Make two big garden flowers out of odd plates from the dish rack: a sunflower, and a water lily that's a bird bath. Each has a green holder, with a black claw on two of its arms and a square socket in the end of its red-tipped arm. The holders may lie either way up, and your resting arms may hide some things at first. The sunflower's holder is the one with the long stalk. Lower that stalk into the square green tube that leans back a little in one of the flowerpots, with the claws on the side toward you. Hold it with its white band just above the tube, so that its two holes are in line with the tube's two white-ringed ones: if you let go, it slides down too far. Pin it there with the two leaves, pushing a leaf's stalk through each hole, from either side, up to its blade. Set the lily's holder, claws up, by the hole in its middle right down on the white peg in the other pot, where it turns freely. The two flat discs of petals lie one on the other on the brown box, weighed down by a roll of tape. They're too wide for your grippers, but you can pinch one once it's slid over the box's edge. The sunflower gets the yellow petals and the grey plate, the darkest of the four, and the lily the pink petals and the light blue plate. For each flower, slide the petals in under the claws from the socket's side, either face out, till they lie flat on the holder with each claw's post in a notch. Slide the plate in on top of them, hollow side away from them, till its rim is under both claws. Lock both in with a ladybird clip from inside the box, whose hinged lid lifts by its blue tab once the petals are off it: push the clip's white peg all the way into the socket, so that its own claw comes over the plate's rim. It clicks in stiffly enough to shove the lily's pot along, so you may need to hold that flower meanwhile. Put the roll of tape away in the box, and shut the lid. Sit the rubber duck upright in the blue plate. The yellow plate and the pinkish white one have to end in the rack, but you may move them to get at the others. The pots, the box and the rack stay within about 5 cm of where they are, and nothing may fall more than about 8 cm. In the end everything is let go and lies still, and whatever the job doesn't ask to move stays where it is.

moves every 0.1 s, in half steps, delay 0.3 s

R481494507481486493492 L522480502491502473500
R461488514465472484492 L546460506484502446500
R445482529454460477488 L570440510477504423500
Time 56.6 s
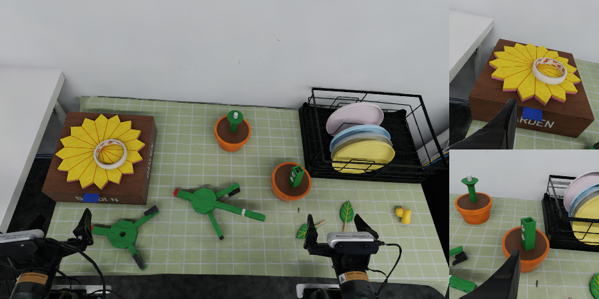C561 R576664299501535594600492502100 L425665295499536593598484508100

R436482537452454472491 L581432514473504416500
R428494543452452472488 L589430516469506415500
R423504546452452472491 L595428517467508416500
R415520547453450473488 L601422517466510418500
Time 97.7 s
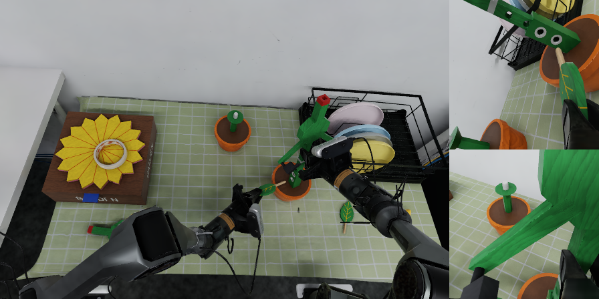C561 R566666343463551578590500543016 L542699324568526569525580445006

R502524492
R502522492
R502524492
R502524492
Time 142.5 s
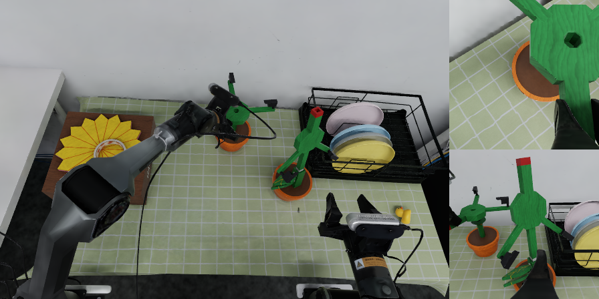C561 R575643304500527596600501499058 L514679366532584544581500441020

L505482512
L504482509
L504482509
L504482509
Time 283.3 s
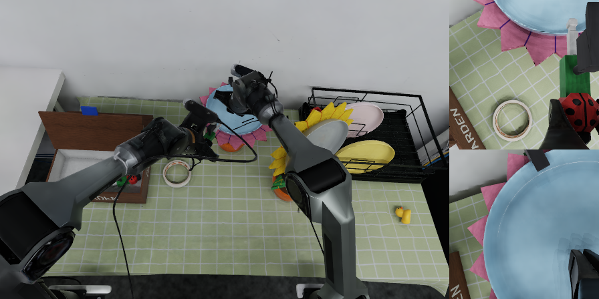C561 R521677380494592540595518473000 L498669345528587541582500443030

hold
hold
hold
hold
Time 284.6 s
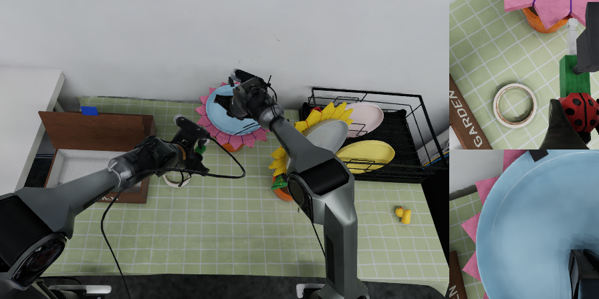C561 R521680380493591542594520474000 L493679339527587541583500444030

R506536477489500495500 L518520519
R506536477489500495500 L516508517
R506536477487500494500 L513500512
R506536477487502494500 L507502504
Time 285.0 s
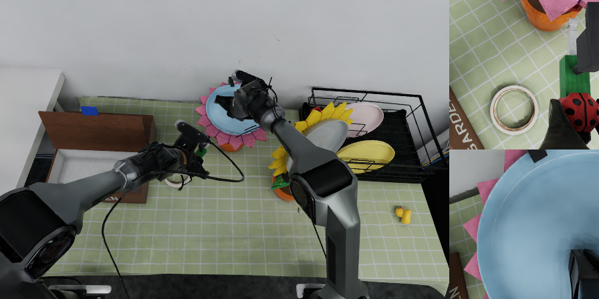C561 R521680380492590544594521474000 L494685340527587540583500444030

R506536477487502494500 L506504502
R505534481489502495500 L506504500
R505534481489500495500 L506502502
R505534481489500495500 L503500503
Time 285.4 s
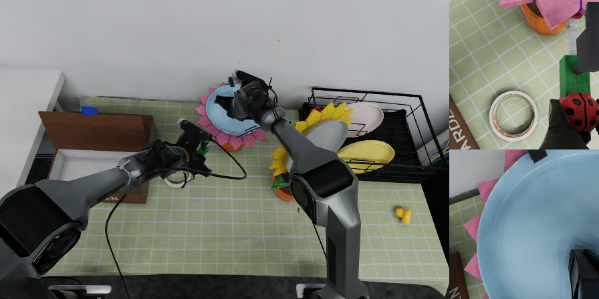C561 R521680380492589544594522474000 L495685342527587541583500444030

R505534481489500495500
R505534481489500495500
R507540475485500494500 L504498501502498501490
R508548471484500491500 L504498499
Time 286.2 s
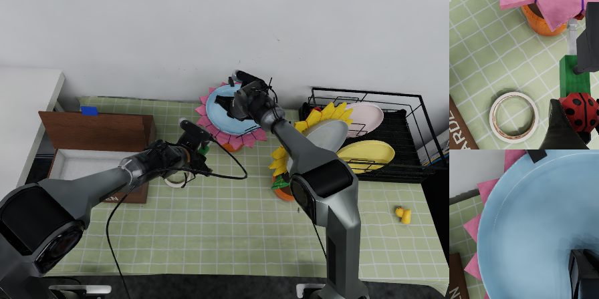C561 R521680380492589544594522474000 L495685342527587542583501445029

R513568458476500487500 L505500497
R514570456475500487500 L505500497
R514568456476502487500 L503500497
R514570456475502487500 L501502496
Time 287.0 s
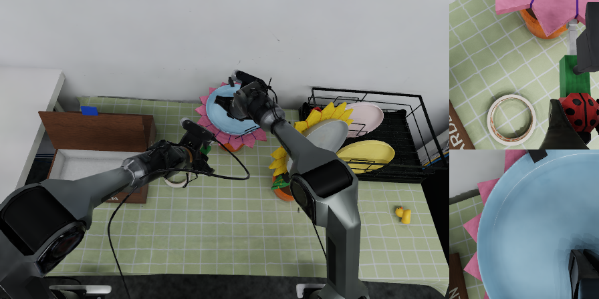C561 R521680380492589544594521474000 L497685342527586542584500445030

R513568458476502489500
R514570456475502487500
R514570456474502489500
R516578448470502488500
R516588442469502485500 L500502500
R517594436465502484500 L499502502
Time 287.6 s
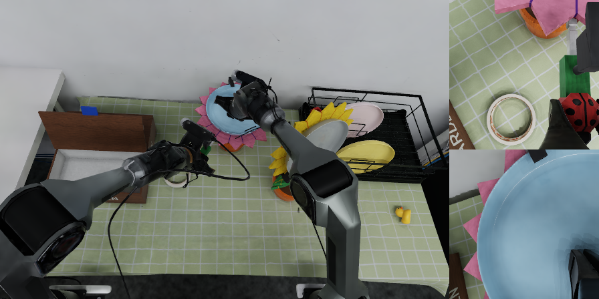C561 R521680380492589544594521474000 L497685342527587542584501445030

R519600430463502484500 L501502502501502498490
R520606425459502483500 L503500505
R522614419457502482500 L502500507
R522612419457502482500 L502500507
R523618415455502482500 L504498509
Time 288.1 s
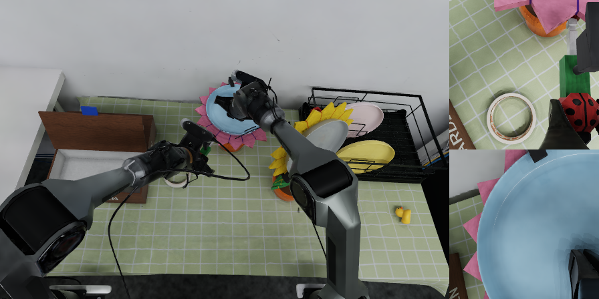C561 R521680380492589544594521474000 L497686342527587542583501444030

R523618415455502482500 L504496507
R523616415455502482500 L504496507
R523616415455504482500 L502496507
R523616415455504482500 L500496506
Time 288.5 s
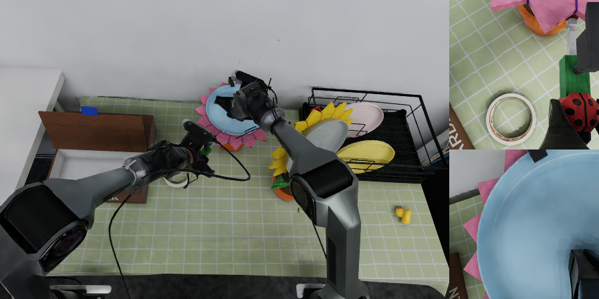C561 R521680379492589544594521474000 L497686342527587541583501444029

R523616415455502482500 L501496504
R522616417455502482500 L501498504
R522616417455502482500 L501498504
R522616417455502482500 L501498504
R522616417455502482500 L501498504
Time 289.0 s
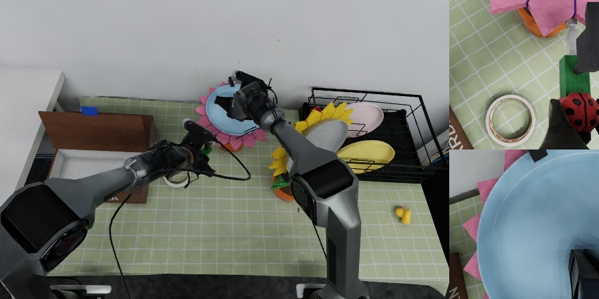C561 R521680379492589544594521474000 L497686342527587541583501444029

R522616417455504482500
R522616417455504482500
R522616417455502482500
R522616417455502482500
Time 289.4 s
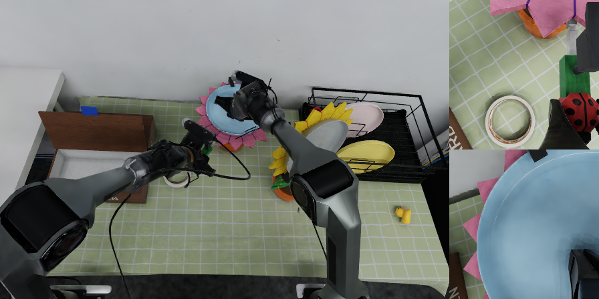C561 R521680379492589544594521474000 L497686343528586542583500444029

R500500500500500500500
hold
R503520488494500498500
R503522488492500498500
R504526485492500498500
R504534478492500498500
R505540474492500498500
R506546471491502495500
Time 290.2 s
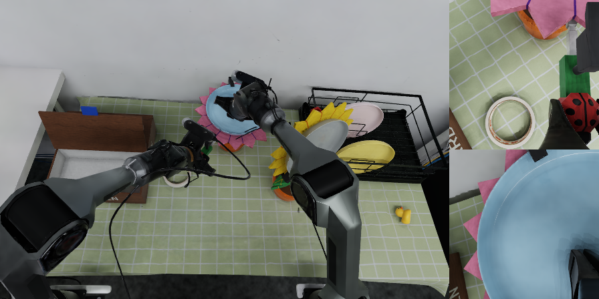C561 R521680379492589545594522474000 L497686343528586542583500444029

R506552469489502495500
R507556465487502494500
R507558465485500494500
R508560463483500493500
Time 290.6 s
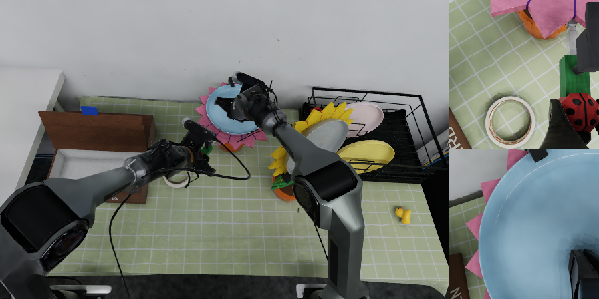C561 R521680379490587548594524476000 L497686343528586542583500444029

R508560461481500493500
R508562461482502491500
R509564459482502491500
R509566459480502490500
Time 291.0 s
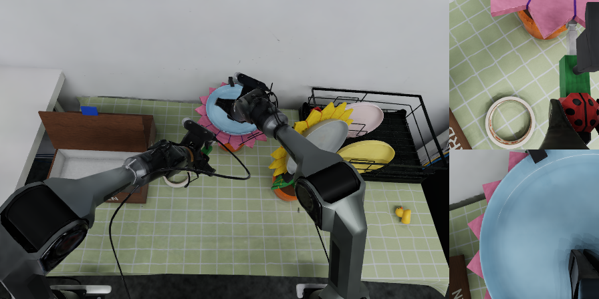C561 R521680379489586550594526476000 L497686343528586542583500444029

R507566458480500490500
R508568456480500490500
R510568457480500490500
R508570456478502490500
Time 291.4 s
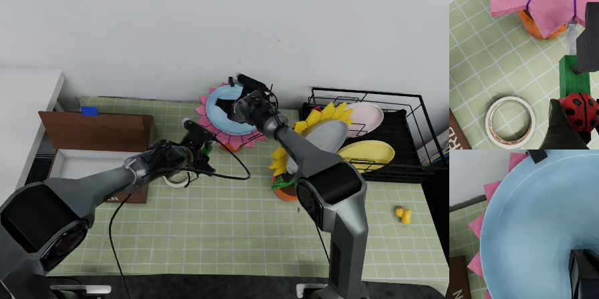C561 R521680379489585551594526476000 L497686343528586542583500444029

R508570455478502490500
R508572455478502490500
R509574453476500489500
R509574453476500489500
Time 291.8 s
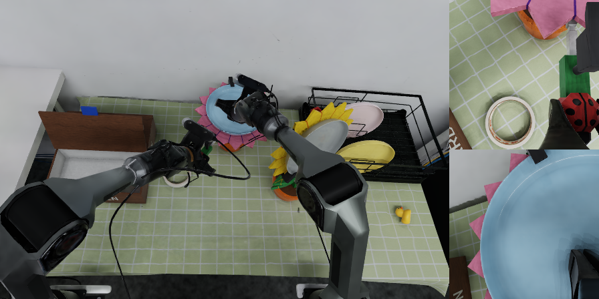C561 R521680379489585552593527477000 L497686343528586542583500444029

R509576451476500489500
R509578451476502489500
R510580449476502489500
R510580449474502489500
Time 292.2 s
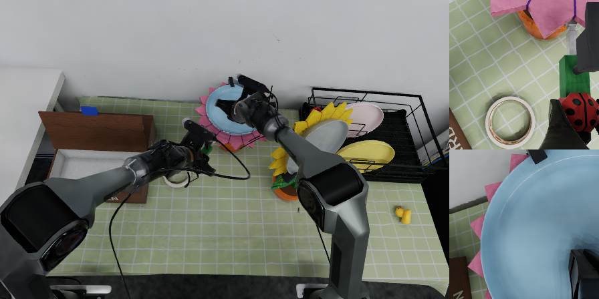C561 R521680379488584553593527477000 L497686343528586542583500444029

R510582449474502489500
R510584447474500489500
R511584445472500488500
R511586445472502488500
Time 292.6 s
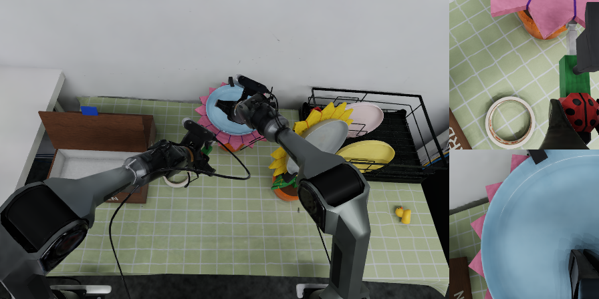C561 R521680379488583554593528477000 L497686343528586542583500444029

R513586445472502488500
R513588443472502488500
R511590443472502488500
R513590443471502486500
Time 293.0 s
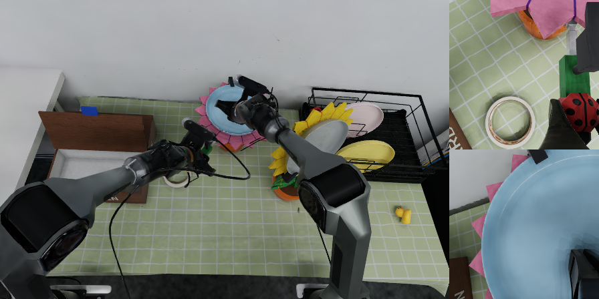C561 R521680379487583554593529478000 L497686343528586542583500444029

R513592443471502486500
R514592442471502486500
R514592442465502484500
R514592442460502481500
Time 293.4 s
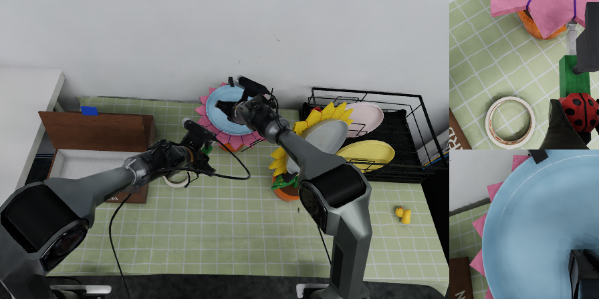C561 R521680379487583555593529478000 L497686343528586542583500444029

R514594442454502479500
R515598438450504478500
R515598438450504478500
R515598438450504478500
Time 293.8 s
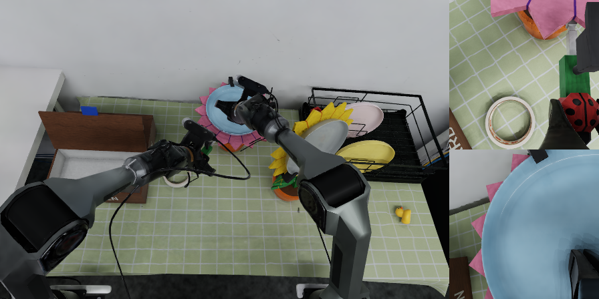C561 R521680379489584553594527477000 L497686343528586542583500444029

R515598438448502478500
R515600436448502478500
R515600436453502481500
R515600438459502483500
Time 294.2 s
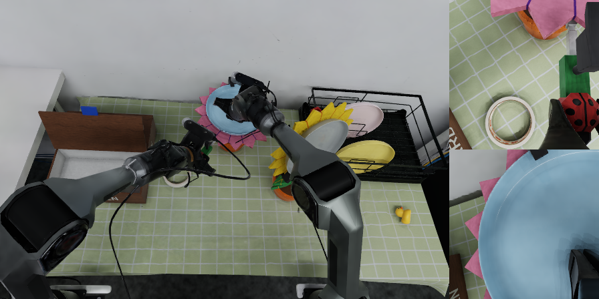C561 R521680379493589545594520474000 L497686343528586542583500444029

R513598437462502486500
R513598437464502486500
R515598438464502486500
R515600438464502486500
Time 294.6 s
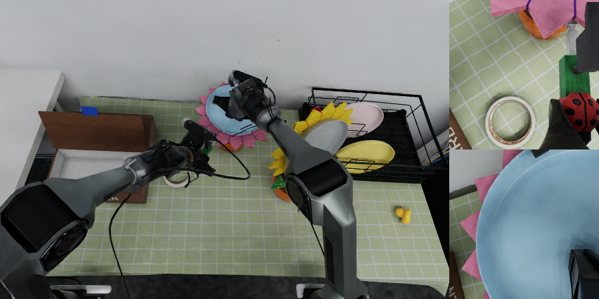C561 R521680379496591541595517473000 L497686343528586542583500444029

R513600437464502486500
R513600437464502486500
R513600437464502486500
R515602436464502486500
R513602435464502486500
R513602435464502486500
R513602435464502486500
R515602436464502486500
R513602435464502486500
R513602435464502486500
R515602436464502486500 L499498502
R513604435464500486500 L497498503
R513604435464500486500 L498498506
R515602436464502486500 L498498506
R513602435464502486500 L504498507
R513602435464502486500 L506498508
R513604435464502486500 L510496511
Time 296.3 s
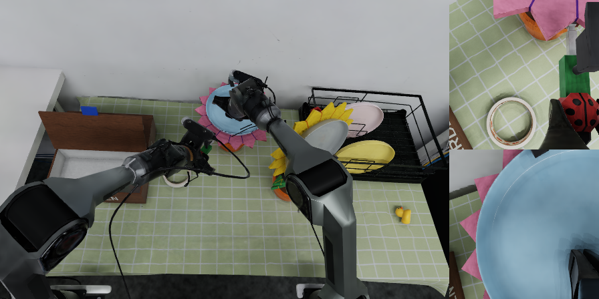C561 R521680379496591541595517473000 L497686344528586542583500444029

R515602436464502486500 L511496513
R513602435464502486500 L510496511
R513604435464502486500 L504496507
R513604435464502486500 L501496502
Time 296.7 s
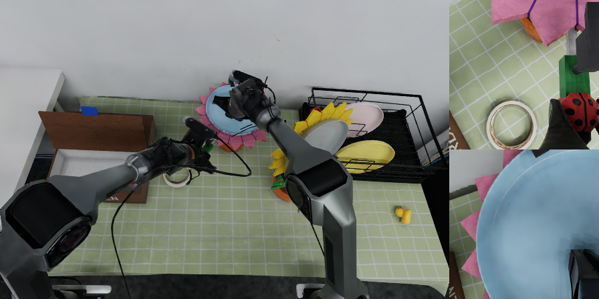C561 R521680379496591542595517473000 L498686345528586542583500444029

R515604436464500486500 L500496500
R515604436464500486500 L500496500
R513604435464502486500 L500496500
R515604436462502486500
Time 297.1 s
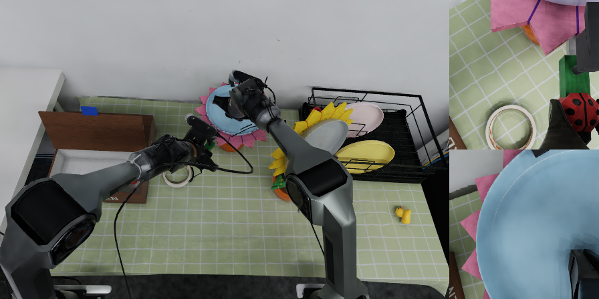C561 R521680379496591542595517473000 L499686346528586542583500444029

R515604436462502486500
R513602435464502486500
R513604435464502486500
R515604436462502486500 L503498505
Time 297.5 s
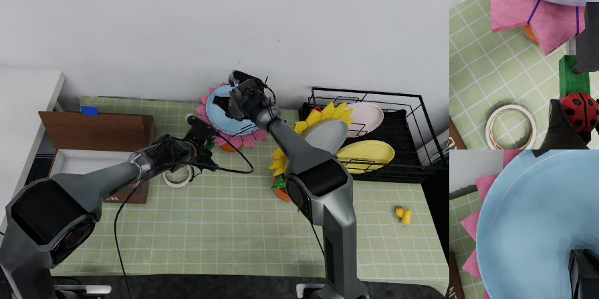C561 R521680379495591542595517473000 L499686346528586542583500444029

R515604436462502486500 L508500510
R513604435464502486500 L512498516
R513604435464502486500 L513498520
R513604435462502486500 L511498520
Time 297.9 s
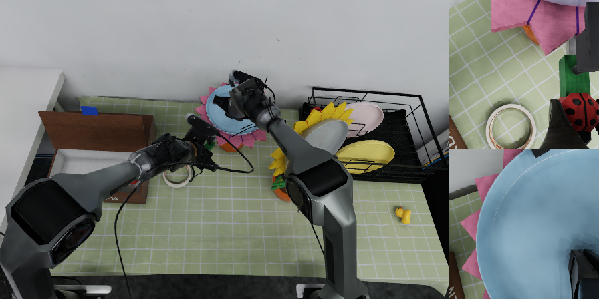C561 R521680379495591542595517473000 L499686347528587541583500444029

R513604435462502486500 L512498518
R516604434464502486500 L512498518
R514604433464502486500 L515496523
R513604435462502486500 L518496526
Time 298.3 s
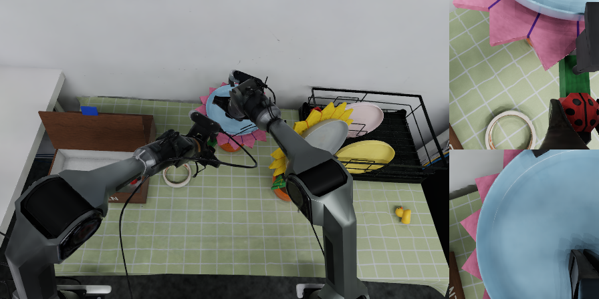C561 R521680379495591542595517473000 L501686349527587541583500444029

R513604435462500486500 L519498528
R514606433462500486500 L513498520
R514606433462500486500 L515498523
R514606433462500486500 L517498527505500495490
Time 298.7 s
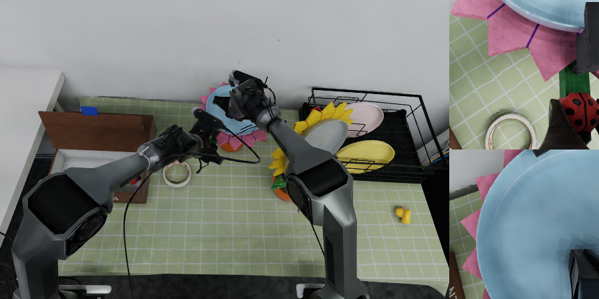C561 R521680379495591542595517473000 L502685351527588540583500444030

R514606433462500486500 L519498528505500495490
R514606433462500486500 L517500527508500494490
R514606433462500486500 L517500527510502492490
R514606433462502486500 L517500527510502492490
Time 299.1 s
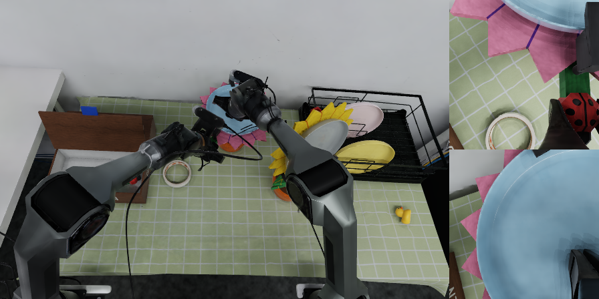C561 R521680379495591542595517473000 L503685351525589538583500444030

R514606433462500486500 L517500527510500492490
R514606433462500486500 L517500527510500492490
R514608431462500486500 L517498527510500492490
R514608431462500486500 L517498527510500492490
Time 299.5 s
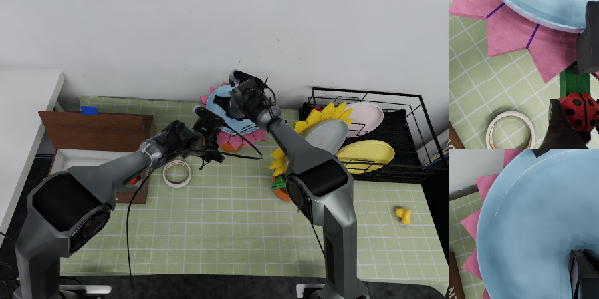C561 R521680379495591542595517473000 L503685351525589537583500444030

R514608431462502486500 L517500527510500492490
R514608433462502486500 L508500515505500495490
R514608433462502486500 L500500500500500500490
R511594443468500487500 L500500500500500500514
R511580451472500488500
R508566463475502491500 L501500502500500500510
R507552473481502493500
R505540481485500494500 L488474482
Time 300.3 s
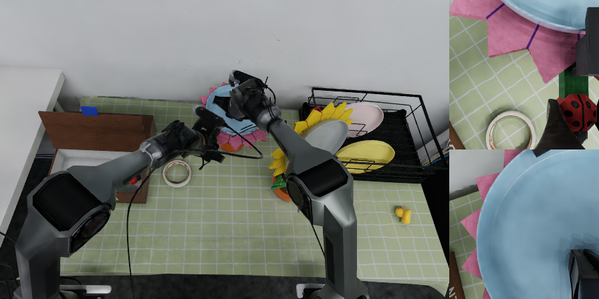C561 R521680379495591542595518473000 L503685351525589537583500444042

R505526491488500497500 L474444466
R505528489488500497500 L442446455494508507500
R505532489488500497500 L415462452491518512500
R503532488488500497500 L388502455484528521500
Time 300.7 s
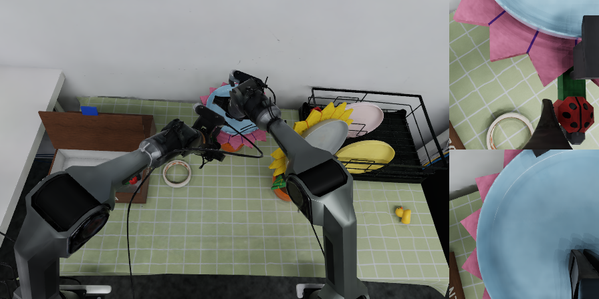C561 R521680379496591541595517473000 L502681350526589538583500444043

R502530486488500497500 L373528457479534525500
R502530486488500497500 L366542458478538527500
R504532486490500497500 L364544457479540525500
R503530488490502497500 L367542456479540525494
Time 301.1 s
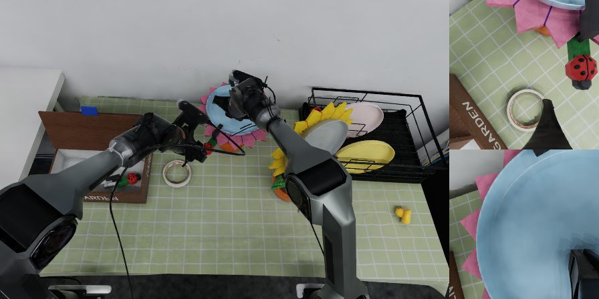C561 R521680379496591541595516473000 L486676345523593530575503434043

R503532488490502497500 L367540456477540525494
R506516487488502497500 L367540456477540525494
R505498489490502497500 L367542456477540525500
R505466489490500497500 L375540456477538523500
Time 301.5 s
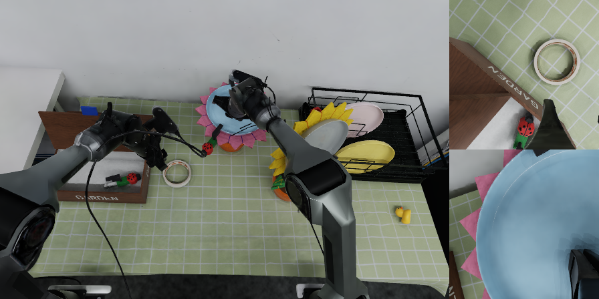C561 R521680379496591541595516473000 L463682340514598517559505419038

R503434488492500498500 L383538458479536523500
R502430494 L413532462481528518500
R499436502 L440528467484520514500
R499458504 L470520473487512509500
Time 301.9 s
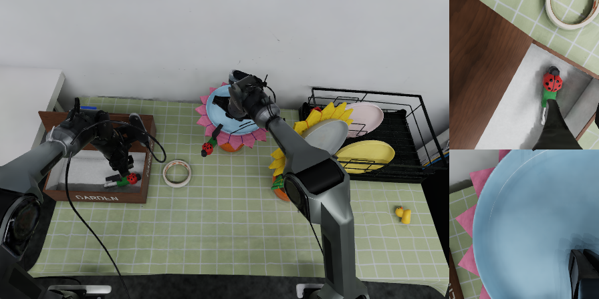C561 R522678377498594535595513471000 L442687337505600507542504409035

R499472504 L485516477490506506500
R499480504 L494514478491504504500
R499482504 L496514478491504504500
R497482503 L496514478491504502500
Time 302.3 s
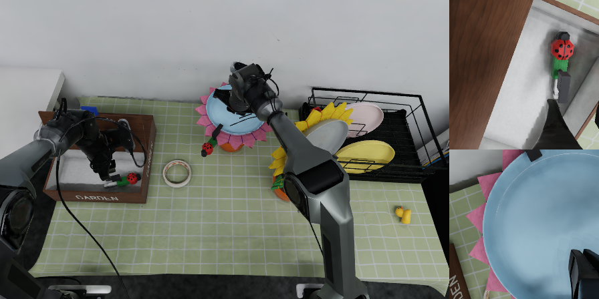C561 R522672377499594534595512470000 L435688336501600504535503406035

R497482503 L495514480491502502500
R499486504 L496510482491502502500
R499488502 L499506489
R499492502 L499502496
